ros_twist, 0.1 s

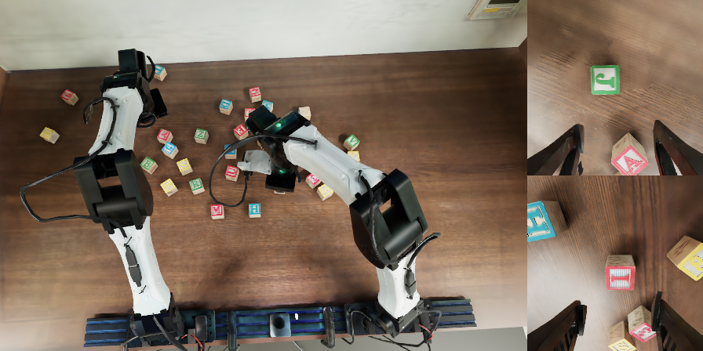R 331 -20 80, -1 -1 -100, 98 -21 -1, 56. L 536 326 73, 30 17 -94, 41 -91 -3, 57. Camera 22 31 908, 36 -1 -93, -4 -100 -1

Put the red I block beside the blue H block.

right_twist: {linear: {x: -0.001, y: 0.000, z: -0.028}, angular: {x: -0.01, y: 0.03, z: 0.01}}
right_gripper: {position: 0.057}
left_twist: {linear: {x: 0.029, y: 0.024, z: -0.010}, angular: {x: 0.04, y: -0.12, z: 0.02}}
left_gripper: {position: 0.058}
